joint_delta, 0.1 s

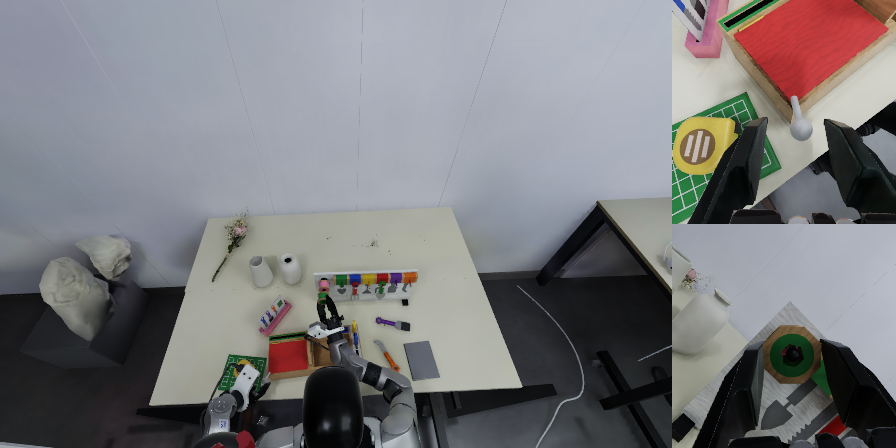R joints -53 -17 53 -3 -6 32 -39, 389 34 180, 91 29 28, 1 -70 71, 37. L joints 32 55 48 -44 -44 49 -43, 184 227 86, 59 -42 -69, -58 -81 0, 41. Camera -54 -19 1076, 65 0 -76, -4 -100 -3

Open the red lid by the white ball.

R500500500500500500500463 L504495489502501496503501
